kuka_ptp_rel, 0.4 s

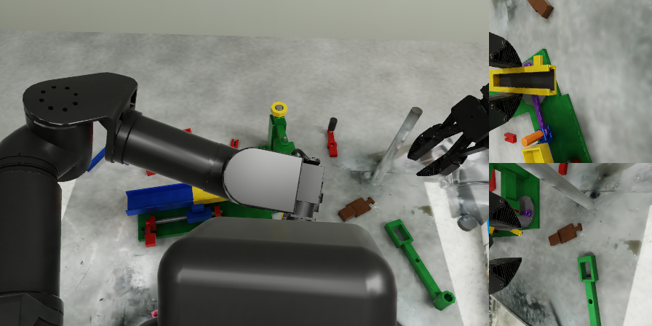R joints -140 -60 156 -90 129 11 -69, 441 -311 211, -9 49 -87, -98 -20 -1, 35. L joints -96 16 -109 -116 -36 9 -79, 408 -66 128, 49 -3 -87, 14 99 5, 30. Camera -20 18 833, 59 2 -81, 4 -100 0

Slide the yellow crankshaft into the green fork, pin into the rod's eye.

R: GRIP(36.2)
L: PTP_REL {A1 1.78, A2 0.38, A3 0.86, A4 2.23, A5 -1.01, A6 -0.67, A7 1.27}
L: GRIP(17.7)
